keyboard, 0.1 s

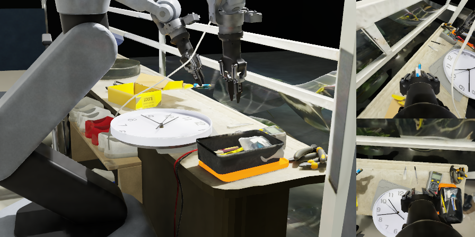R 161 325 1310, 10 99 4, 47 -1 -88, 31. L 85 355 1635, 42 85 -31, -48 -9 -87, 22. Camera 444, 0 28 96, 100 0 0

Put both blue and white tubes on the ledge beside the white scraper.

L> d8 f3 s8 e2 x6
